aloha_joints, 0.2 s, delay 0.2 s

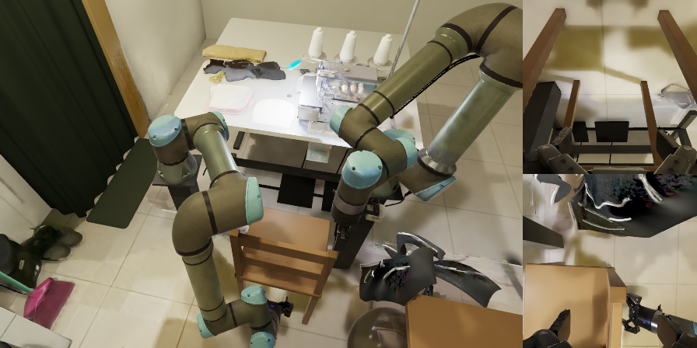R joints 217 -103 130 -117 -90 46, -318 -186 140, -1 0 -100, -99 15 1, 87. L joints -67 -14 81 -117 -67 -155, -349 -26 -336, 70 -12 -71, 16 99 0, 88. Camera -765 -1 959, 63 5 -78, 8 -100 0
[-1.165, -0.243, 1.406, -2.042, -1.172, -2.700, 1.00, 3.786, -1.805, 2.274, -2.050, -1.571, 0.802, 1.00]

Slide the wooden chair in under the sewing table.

[-1.155, -0.244, 1.429, -2.064, -1.164, -2.691, 1.00, 3.786, -1.805, 2.274, -2.050, -1.571, 0.802, 1.00]
